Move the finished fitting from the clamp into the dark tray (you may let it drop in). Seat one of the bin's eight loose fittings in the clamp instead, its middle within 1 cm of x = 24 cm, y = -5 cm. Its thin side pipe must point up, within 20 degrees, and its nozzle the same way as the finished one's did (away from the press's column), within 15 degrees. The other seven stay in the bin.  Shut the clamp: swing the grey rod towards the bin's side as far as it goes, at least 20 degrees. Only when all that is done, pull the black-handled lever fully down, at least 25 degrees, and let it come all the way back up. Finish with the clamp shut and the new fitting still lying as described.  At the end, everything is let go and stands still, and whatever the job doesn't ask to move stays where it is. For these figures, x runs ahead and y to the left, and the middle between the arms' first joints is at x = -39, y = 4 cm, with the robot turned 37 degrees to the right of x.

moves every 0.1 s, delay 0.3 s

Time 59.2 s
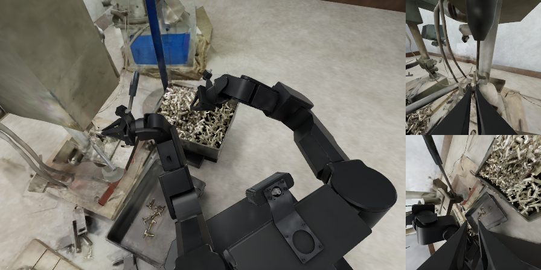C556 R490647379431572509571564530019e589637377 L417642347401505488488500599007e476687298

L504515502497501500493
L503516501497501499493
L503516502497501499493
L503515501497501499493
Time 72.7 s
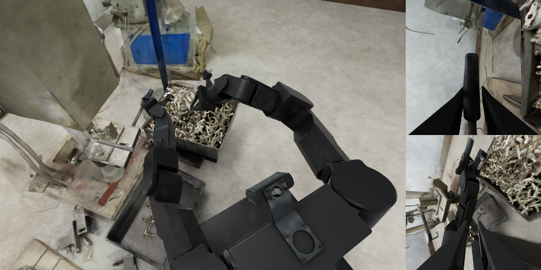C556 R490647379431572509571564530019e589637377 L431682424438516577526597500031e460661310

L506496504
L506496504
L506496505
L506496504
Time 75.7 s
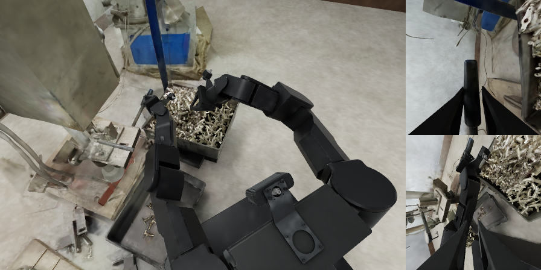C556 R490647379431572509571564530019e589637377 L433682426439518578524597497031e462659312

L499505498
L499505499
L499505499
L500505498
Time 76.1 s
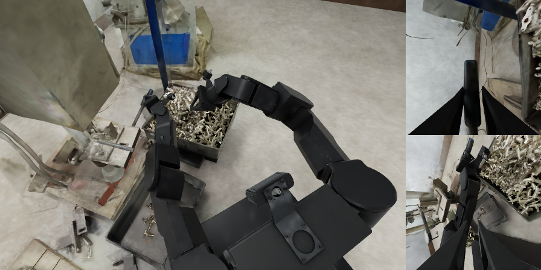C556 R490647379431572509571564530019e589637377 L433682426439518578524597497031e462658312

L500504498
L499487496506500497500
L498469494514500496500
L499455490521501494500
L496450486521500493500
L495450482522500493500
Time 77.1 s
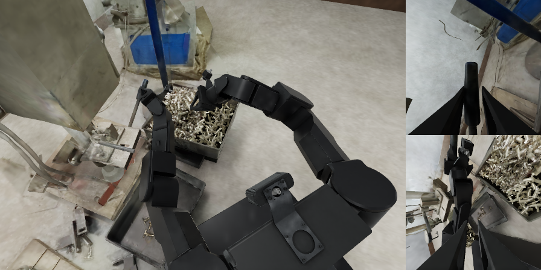C556 R490647379431572509571564530019e589637377 L433662421441499581532591525031e457665305

L493476481512500497500
L495484486508500497516
L496488487506499498516
L503494481504499499511
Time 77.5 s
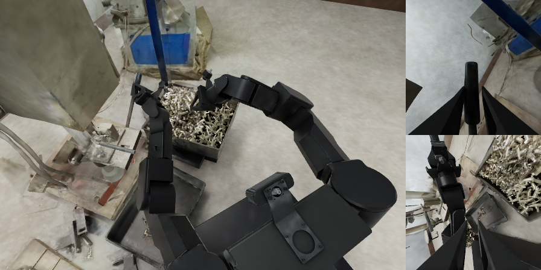C556 R490647379431572509571564530019e589637377 L432650415441486579537583542031e454669300

L508496476504499499500
L510494474504500500500
L504489483504500501500
L504485486504500502500
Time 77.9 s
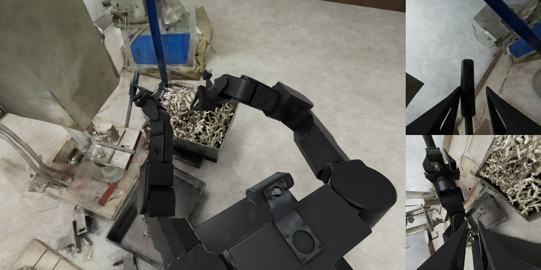C556 R490647379431572509571564530019e589637377 L433650411440485579540580545047e454672298

L503486485504499501500
L504489484504500501500
L503492486503500501500e493503490
L501491487503499502500
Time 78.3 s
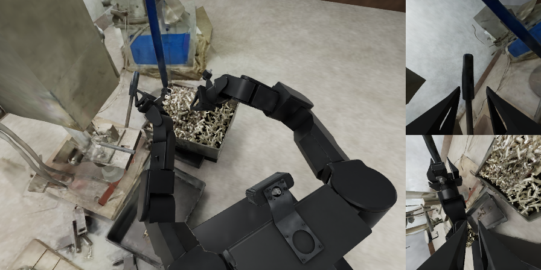C556 R490647379431572509571564530019e589637377 L436651406440485579541579546048e454677293

L501489488503499502500
L501491488
L502491488
L500490489503500501500
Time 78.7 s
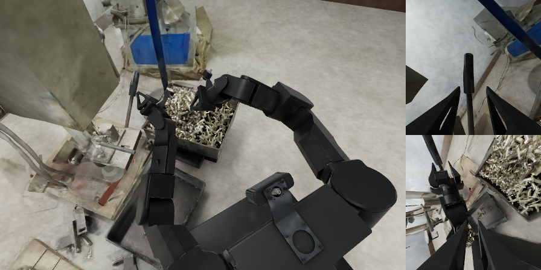C556 R490647379431572509571564530019e589637377 L439652403440485579540580545048e453678291

L498489491503500501500
L496489493503499501500
L496490494503499500500
L496490494503499500500
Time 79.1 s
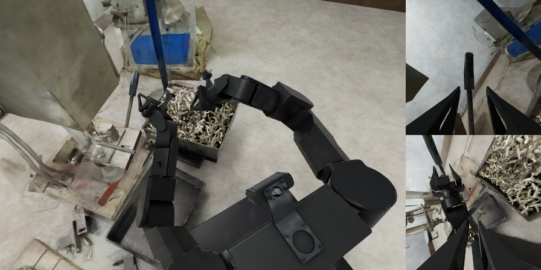C556 R490647379431572509571564530019e589637377 L440652401441485579540579546048e453679290

L496490494503499500500
L496492496
L497495497
L498497498
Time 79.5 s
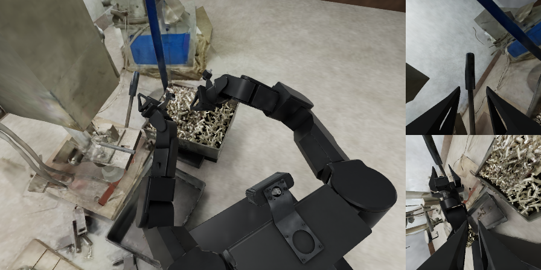C556 R490647379431572509571564530019e589637377 L440651400441484579540579546048e452679289

L499497499
hold
hold
hold
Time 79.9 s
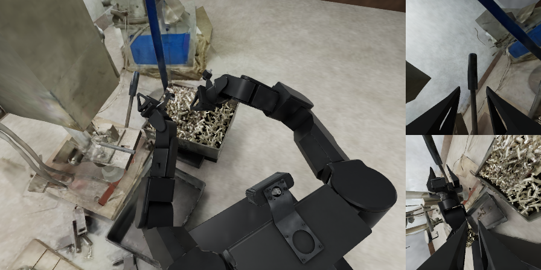C556 R490647379431572509571564530019e589637377 L440650399441483579540579547048e452679289

hold
hold
hold
hold
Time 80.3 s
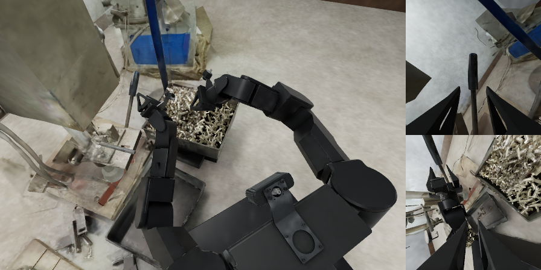C556 R490647379431572509571564530019e589637377 L440650399440483579540579547048e452679289

hold
hold
hold
hold
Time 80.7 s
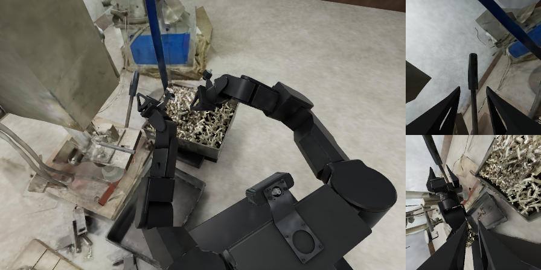C556 R490647379431572509571564530019e589637377 L440650399440483579540579547048e452679289

hold
hold
hold
hold
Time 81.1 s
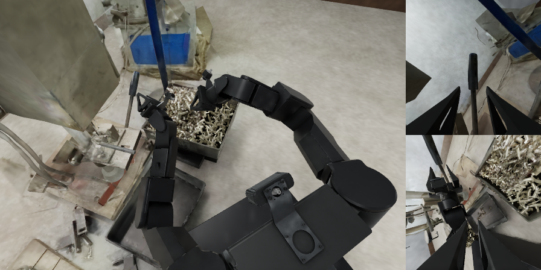C556 R490647379431572509571564530019e589637377 L440650399440483579540579547048e452679289

done
